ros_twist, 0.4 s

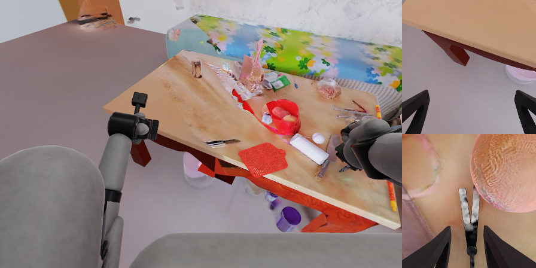R 506 -499 25, 18 -36 -92, -90 -43 -1, 33. L 583 278 131, 71 12 -69, -3 -98 -20, 89. Base. Camera 64 60 631, 70 0 -72, 0 -100 1

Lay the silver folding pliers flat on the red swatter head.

right_twist: {linear: {x: 0.005, y: 0.002, z: -0.013}, angular: {x: 0.00, y: -0.01, z: 0.01}}
right_gripper: {position: 0.034}
left_twist: {linear: {x: 0.002, y: 0.001, z: -0.002}, angular: {x: 0.00, y: -0.01, z: 0.00}}
left_gripper: {position: 0.089}
cmd_vel: {linear: {x: 0.000, y: 0.000}, angular: {z: 0.000}}
